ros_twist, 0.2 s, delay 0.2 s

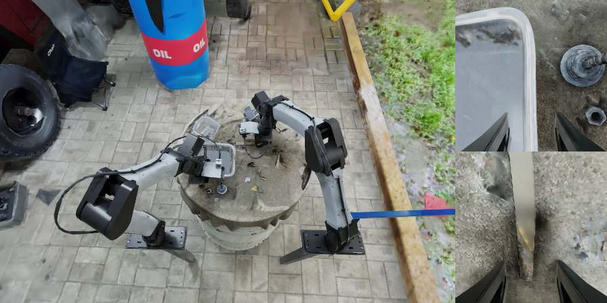R 403 -63 12, 0 17 -99, 100 4 0, 44. L 230 135 38, 16 -42 -89, -98 4 -19, 41. Camera -136 48 891, 48 2 -88, 3 -100 -1

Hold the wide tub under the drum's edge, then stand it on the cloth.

right_twist: {linear: {x: 0.009, y: 0.005, z: 0.017}, angular: {x: 0.00, y: -0.02, z: 0.00}}
right_gripper: {position: 0.029}
left_twist: {linear: {x: 0.002, y: 0.000, z: 0.000}, angular: {x: 0.00, y: 0.00, z: -0.04}}
left_gripper: {position: 0.000}
